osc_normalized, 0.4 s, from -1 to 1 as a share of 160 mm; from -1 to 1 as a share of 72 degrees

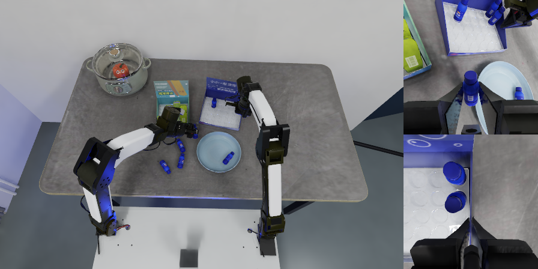R 512 -234 39, 20 -5 -98, -22 -97 0, 2. L 395 -8 84, 41 -60 -69, -42 -79 45, 21. Camera -106 -33 981, 47 -1 -88, 2 -100 2

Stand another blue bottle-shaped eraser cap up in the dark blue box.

[0.000, 0.000, 0.000, 0.000, 0.000, 0.000, 0.99, 0.258, -0.375, -0.032, 0.025, -0.372, -0.170, 0.79]
